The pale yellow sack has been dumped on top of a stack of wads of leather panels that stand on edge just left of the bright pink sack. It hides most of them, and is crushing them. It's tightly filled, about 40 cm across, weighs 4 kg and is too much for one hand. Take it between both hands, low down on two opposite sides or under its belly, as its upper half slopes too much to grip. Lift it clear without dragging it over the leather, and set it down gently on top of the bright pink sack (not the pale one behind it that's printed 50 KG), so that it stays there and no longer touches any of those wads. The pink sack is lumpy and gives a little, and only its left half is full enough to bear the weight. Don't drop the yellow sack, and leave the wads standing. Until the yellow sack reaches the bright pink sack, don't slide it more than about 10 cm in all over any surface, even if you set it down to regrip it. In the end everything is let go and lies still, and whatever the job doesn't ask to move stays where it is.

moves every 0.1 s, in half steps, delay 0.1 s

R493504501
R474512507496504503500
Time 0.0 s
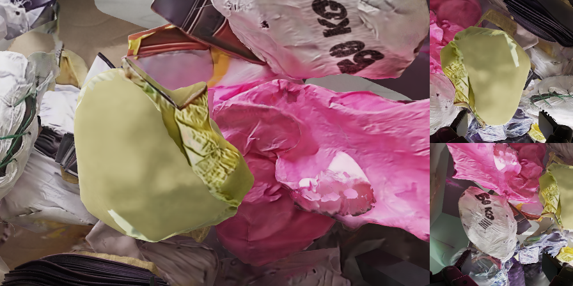C585 R590596253483588543406498467088 L464671212486588546405502469087

R445528515495510506500
R419546524490516511500
R395564531487520512500
R377582537484524514500
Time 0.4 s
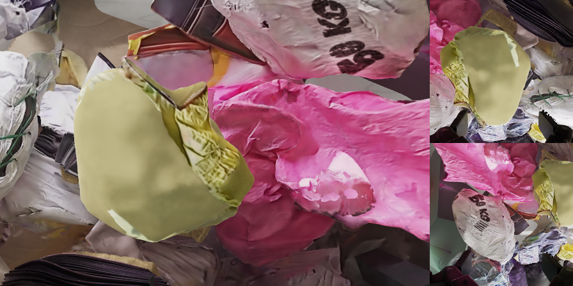C585 R582600255482589542404494472088 L464671212486588546405502469087

R362602543481528515500
R353624548480532517500
R352642551478534518500
R356662551477538520500
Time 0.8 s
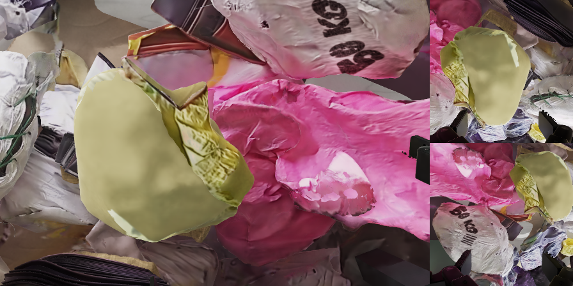C585 R554620264480592534402481492088 L464671212486588546405502469087

R365676551475540519500
R378690548475540519500
R391698544473540518500
R410706538473540518500
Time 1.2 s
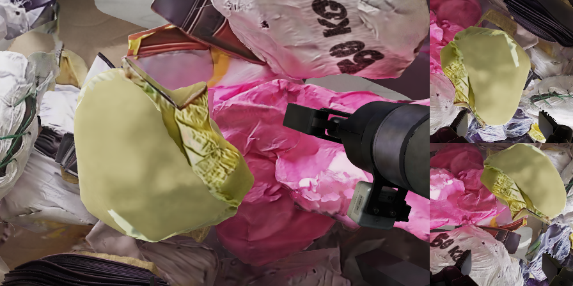C585 R530652273476594525407470520088 L464671212486588546405502469087

R427706531471540517500
R446702522472540515500
R463692515473538513500
R479680507477536511500
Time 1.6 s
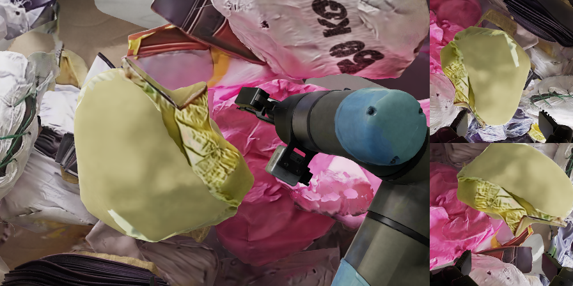C585 R518685278471594516417467544088 L464671212486588546405502469087

R490664502477532511500
R499644497479528510500
R505620494480524508500
R508598493486520506500
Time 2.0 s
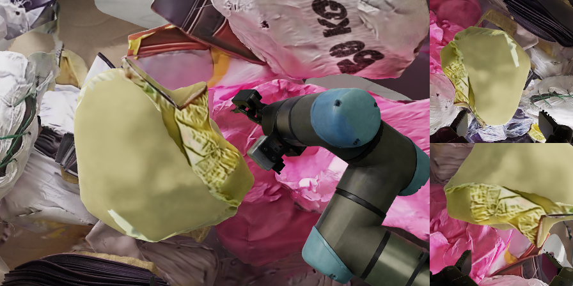C585 R515717279466594508432470567088 L464671212486588546405502469087

R508572493489516504500
R506544496495510502500
R504520497
R502506501
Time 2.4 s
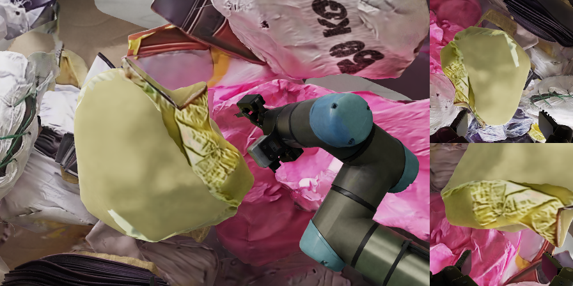C585 R516729277465594506439473574088 L464671212486588546405502469087

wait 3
L495502502499498497500
L481512511500492491500
L459524524499484479500
L435540537500476469500
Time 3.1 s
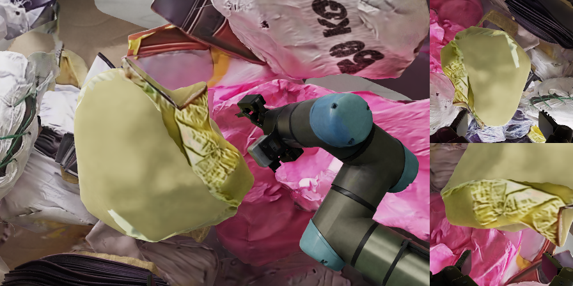C585 R517730278465594506439473575088 L462673213488588545406505466087

L415558545498468459500
L401578551496462453500
L391598557493456447500
L386618559491452442500
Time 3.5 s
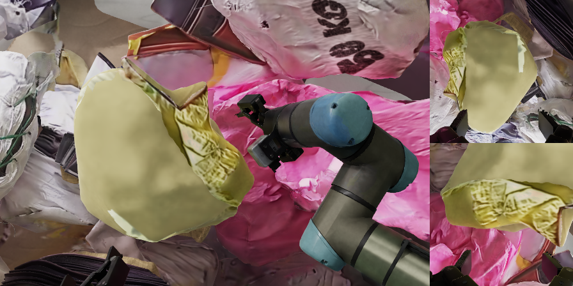C585 R517730278465594506439473575088 L447684221502590543419527448087

L386638557488446438500
L390656555485446437500
L399672550480444437500
L409682544479446438500
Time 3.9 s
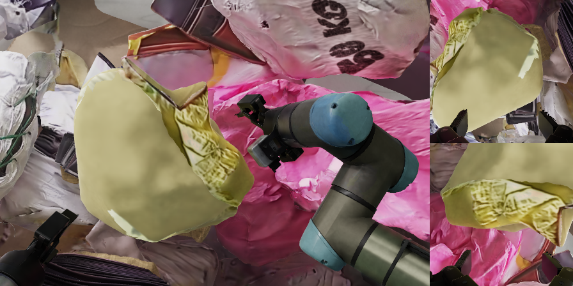C585 R517730278465594506439473575088 L426710232524589540455546424087

L424686536478448442500
L439684528476452445500
L456674521476456450500
L471660514478462455500
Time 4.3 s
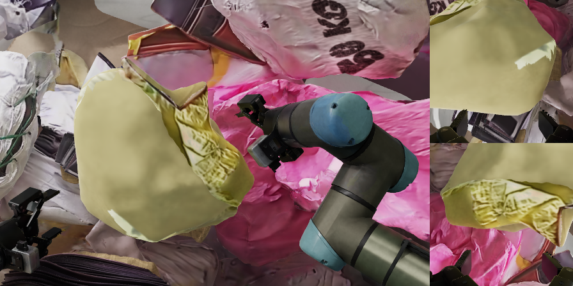C585 R517730278465594506439473575088 L414743238543582538499543410087

L481634511482470464500
L487602507485478472500
L494562504491486482500
L496526500496492491500
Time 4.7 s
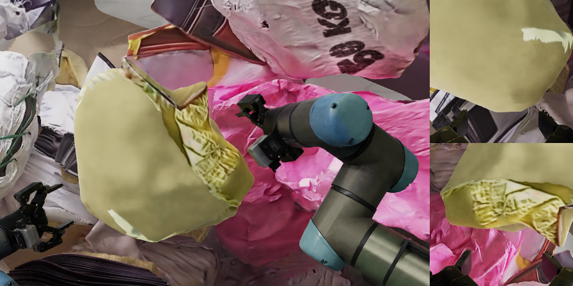C585 R517730278465594506439473575088 L410766240553576538523530407087

L498514499
L493514501
L496506500
L492506503
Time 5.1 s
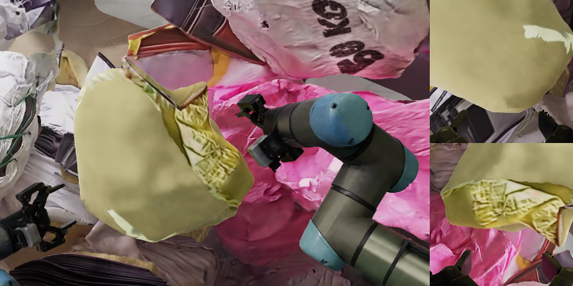C585 R517730278465594506439473575088 L411767240554575538526528408087

L496504500
L490504502
L496504498
L491504500
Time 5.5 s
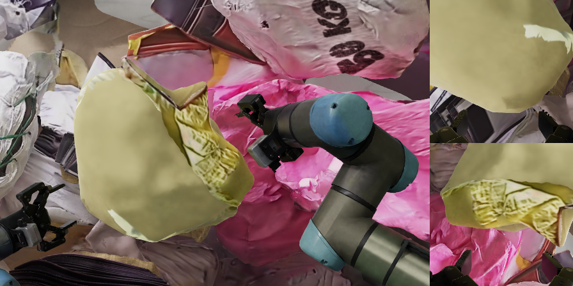C585 R517730278465594506439473575088 L411768240554575538526528408087

L494504499
L490504502
L496504500
L490502502
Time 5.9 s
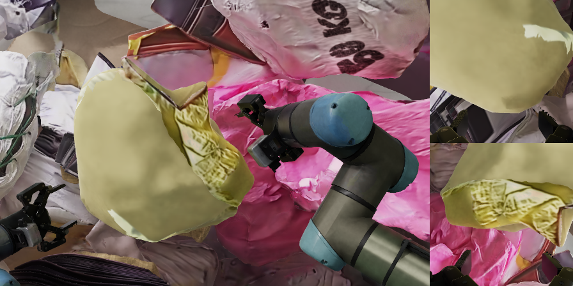C585 R517730278465594506439473575088 L411768240554575538526528408087

L496502500
L490502502
L496502500
L490502502
